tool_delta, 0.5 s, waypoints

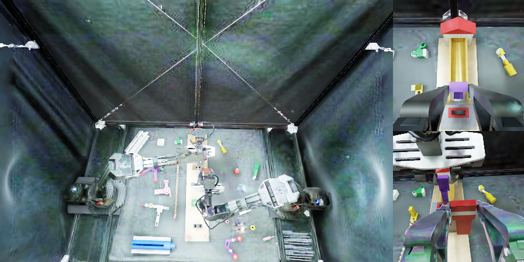R 72 1029 297, 1 26 97, 100 1 -2, 31. L 34 1076 428, 1 86 51, 100 0 -1, 26. Camera 1216, 2 89 45, 100 -2 0

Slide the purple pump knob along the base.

R499500500500500500469 L530500518499499501474
